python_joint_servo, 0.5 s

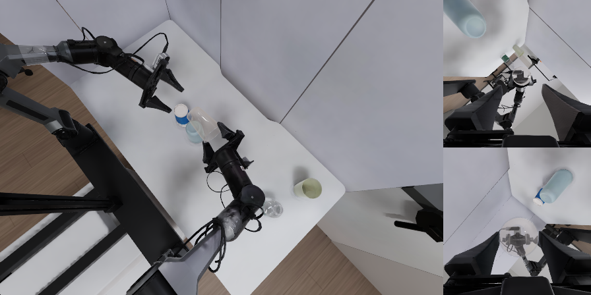R joints 1 93 -58 81 65 20, 350 -108 266, 28 90 -32, -76 1 -65, 74. L joints -11 88 -59 -82 57 -27, 332 55 291, 27 -90 -33, 76 -1 65, 75. Camera 232 -269 832, 19 20 -96, 74 -67 0
right.servo_j([0.022, 1.625, -1.017, 1.409, 1.131, 0.358])
right.gripper.move(0.074)
left.servo_j([-0.197, 1.542, -1.036, -1.428, 0.986, -0.478])
left.gripper.move(0.075)

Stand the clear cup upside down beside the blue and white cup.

right.gripper.move(0.073)
left.servo_j([-0.250, 1.566, -1.044, -1.464, 0.942, -0.460])
left.gripper.move(0.074)
